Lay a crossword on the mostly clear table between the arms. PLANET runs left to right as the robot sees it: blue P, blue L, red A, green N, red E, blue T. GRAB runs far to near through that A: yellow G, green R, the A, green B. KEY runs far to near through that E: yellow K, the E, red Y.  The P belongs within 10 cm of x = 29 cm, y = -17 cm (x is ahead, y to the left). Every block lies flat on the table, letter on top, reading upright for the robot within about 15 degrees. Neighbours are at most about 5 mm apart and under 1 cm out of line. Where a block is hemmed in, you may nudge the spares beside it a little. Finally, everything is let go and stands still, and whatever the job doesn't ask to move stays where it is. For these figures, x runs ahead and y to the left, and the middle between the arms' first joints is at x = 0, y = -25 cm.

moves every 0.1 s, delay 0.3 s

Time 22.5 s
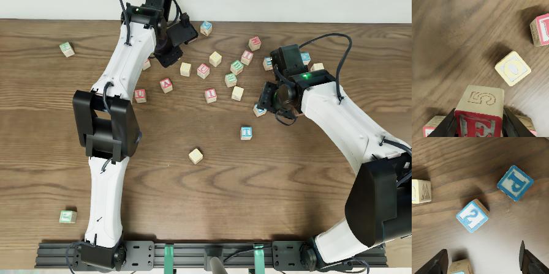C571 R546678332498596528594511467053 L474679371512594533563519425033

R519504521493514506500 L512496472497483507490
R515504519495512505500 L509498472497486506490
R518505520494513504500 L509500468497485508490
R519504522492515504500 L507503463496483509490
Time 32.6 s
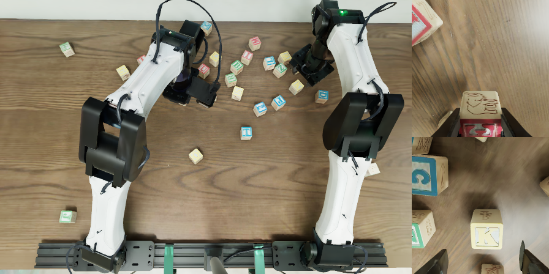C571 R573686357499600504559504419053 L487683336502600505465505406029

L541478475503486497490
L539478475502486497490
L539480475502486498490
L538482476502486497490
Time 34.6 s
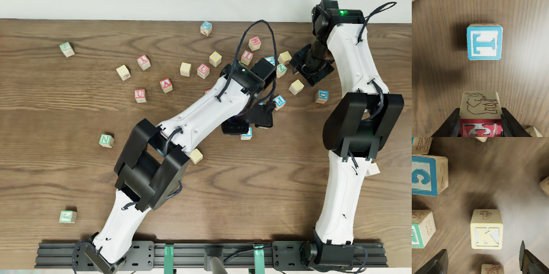C571 R573686357499600504559504419053 L520683316503600505498505400029

L505499498
L503498500
L501498502
L500498502
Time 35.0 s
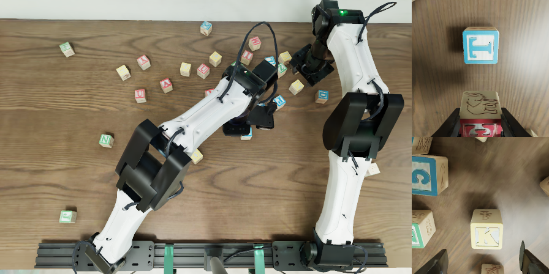C571 R573686357499600504559504419053 L521684315503600505498505400029

L500498502
L501498502
L501498501
L501498501
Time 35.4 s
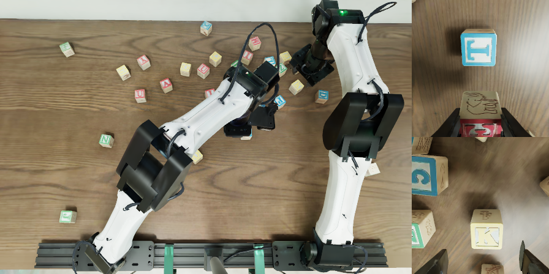C571 R573686357499600504559504419053 L521684315502600505499505400029

L501498501
L501498501
L501498501
L501498501
L501498501
L501499501
L501499501
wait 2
R500507501499499500500 L504508500499500499490
R500513501 L506516500498501499490
R499516501498498500500 L507521498
R500520499497499500500 L506522496496501501490
R500521500497499500500 L505518495496501501490
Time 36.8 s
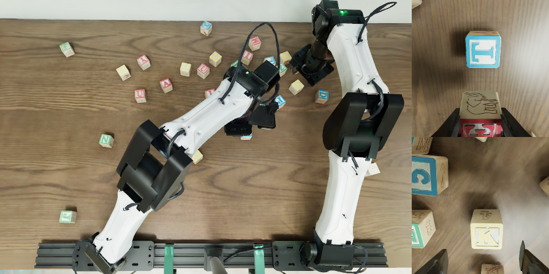C571 R573686357499600504559504419053 L522685316503600507499507400029

R500523499496499501500 L505514497497501501490
R500525498496500501500 L505511497
R500526498496500501500 L505510498
R499523498496500500500 L503508497
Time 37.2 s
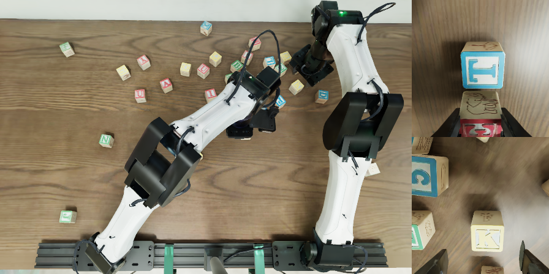C571 R573687357499600504560504420053 L524691316501600504498504400029

R499523497496500501500 L504508497497500500490
R499524497496500501500 L505507497
R499523497496500501500 L505507496497500501490
R499521497496500500500 L503506495497499501490
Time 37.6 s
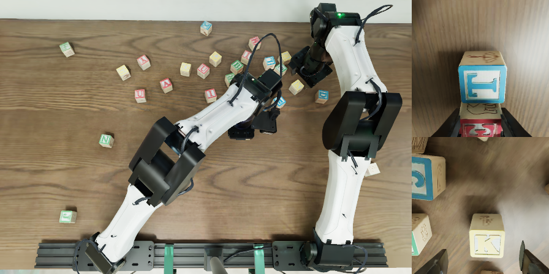C571 R573689357499600503560503420053 L525693316501600505497505400029

R499520498496500501500 L501504495497499500490
R500519498496500501500 L499503495
R500519498497500500500 L498503495497500501490
R499516499 L497503494497500501490
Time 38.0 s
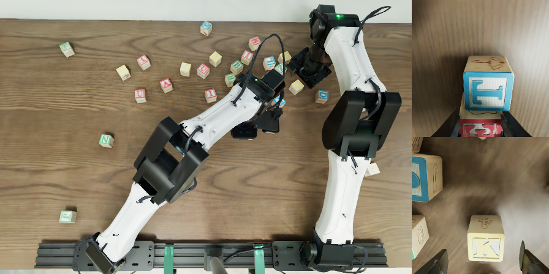C571 R573690357499600503560503420053 L527694317502600505497505400029

R499513499 L498503495
R500509498 L498503495
R500505499 L498503496
L498503497
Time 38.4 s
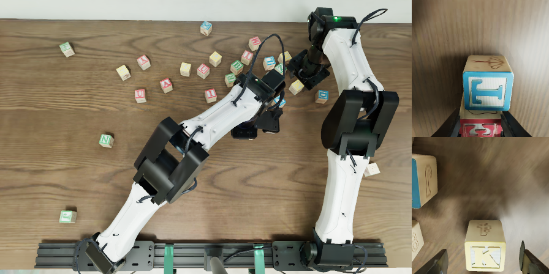C571 R573694357499600501560501420053 L527694317502600505497505400029

L498503498
L498502498
L498502498
L498502499
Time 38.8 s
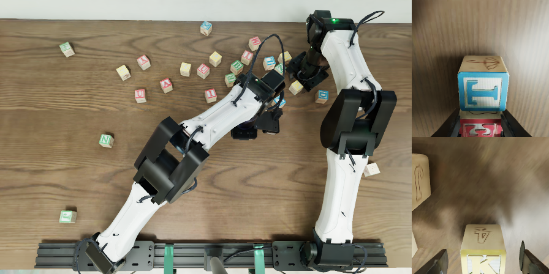C571 R573695356499600500560501420053 L527694316502600503497503400029

L498502499
L498502499
L498502499
L498502499
L499501499
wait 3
R500499501500500500468 L500500500500500500518
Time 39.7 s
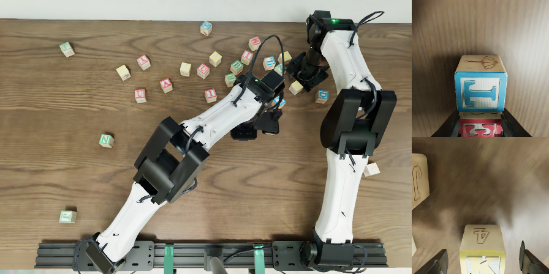C571 R573695356499600500560501420053 L527694316501600503497503400029

R500499500500500500468 L500500500500500500518
R500499501500500500485 L500500500500500500512
R500500500500500500492
R500500500500500500492
R500500500500500500493
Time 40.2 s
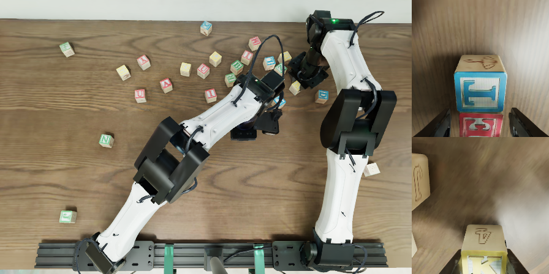C571 R573695356499600500560501420029 L527694316501600503497503400045

R500485500502500500490 L500488500501500499500
R500471500504500500490 L500476500503500497500
R500456502507500500490 L502463502505500495500
R500441505511500500490 L503450503507500493500
R492439503512492500490 L494446504508501493508
R483445498510484500490 L483449505507502494508
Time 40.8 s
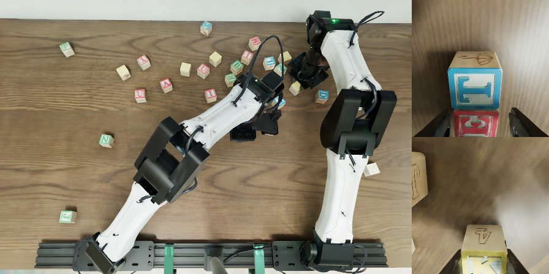C571 R572694355499600498560499420029 L526694314500600501497501400045

R474462489506480500490 L470462503505502496500
R465478483503479500490 L460474504504503498500
R461486480502480500490 L456480505504503499500
R462484482504481500490 L458481506506504498500
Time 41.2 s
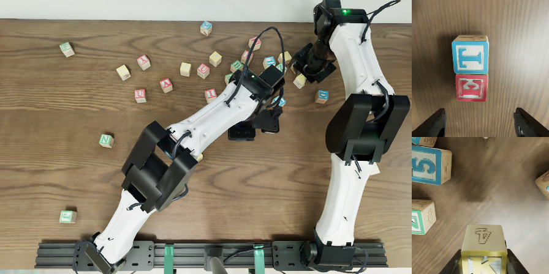C571 R570681354499600505567505426029 L522683313503600504496504400053

R463480483505481500490 L459480506506505497500
R464478484505481500490 L458480506506505497500
R464479483505481500490 L458481507507505498500
R464482483505482501490 L458483506507506498500
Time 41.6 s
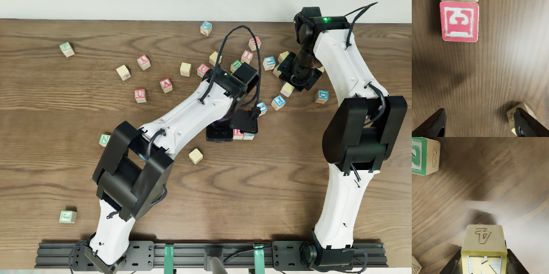C571 R558683347499600502580503440029 L506683311501600502496502400053

R466483482504482501490 L458484506506506499500
R465483482504482501490 L457484506506506499500
R464483482504482501490 L457485507507506499500
R464483482505482501490 L457485506507506499500
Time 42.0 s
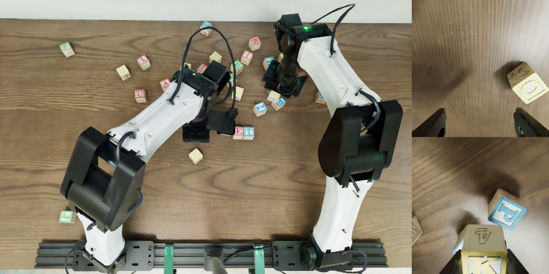C571 R547682340498600502589502455029 L492682311501600502494502400053

R464484482505482501490 L456486506507506499500
R465485482504482501490 L456486506507506500500
R465487482504482501490 L456487505506506500500
R470494485504482501490 L457487505506507501500
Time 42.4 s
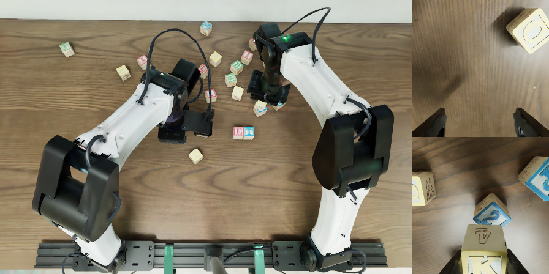C571 R536682334498600502596502472029 L477681310501600502493502400053

R474499487504482501490 L456488505507507501500
R478503488504482501490 L456488505507507501500
R486497492504487501490 L454488505507507501500
R492491495504492502490 L454489505507507502500
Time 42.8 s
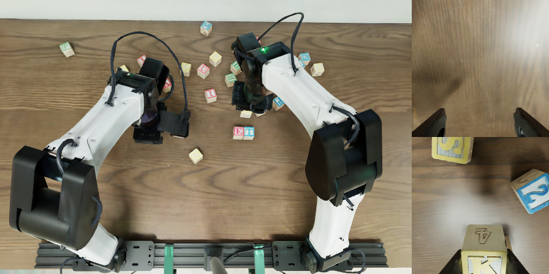C571 R526684328498600501599502490029 L463681309501600502491502400053

R496486500504496502490 L455489504506507502500
R496485500504497502490 L455493503506507502500
R496484501504498502490 L457496503506507502500
R496484501504498502490 L461498503506507502500
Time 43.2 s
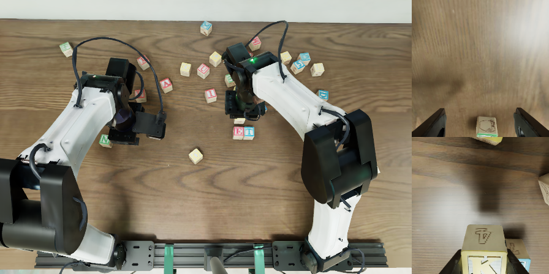C571 R523687326498600501600502499029 L449681309501600503489503401053

R496486500504498502490 L468497503505507502500
R497492499 L475498503505506502500
R498499499 L480500504505505502500
R499503499 L483502503504505502500
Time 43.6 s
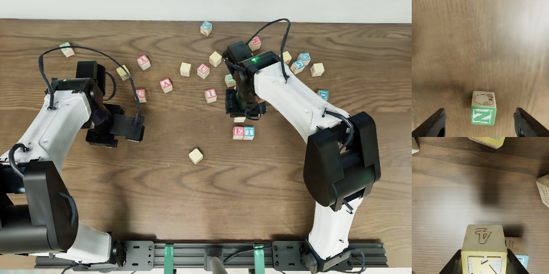C571 R523684326497600504600503500029 L436682308500600504486504401053

R500503500 L485501503504504502500
R500502499 L487501503503503502500
L487502502503503502500
L487503502502502502500
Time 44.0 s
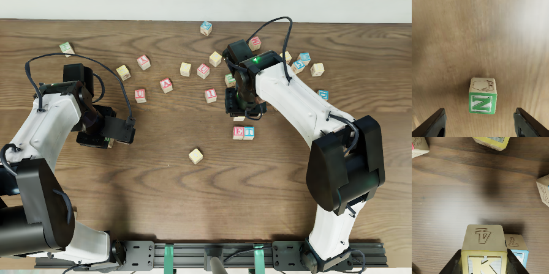C571 R522683326496600505600504501029 L432684308500600506483506402053

L487503501502502502500
L489503502502502502500
L491501502502502502500
L492500503
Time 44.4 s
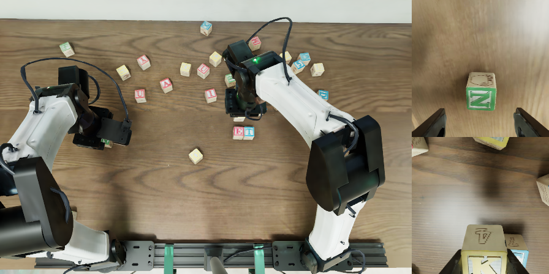C571 R522683326496600505600504501029 L430685308500600507482507402053

L493499503
L493498503
L493498503
L493498503
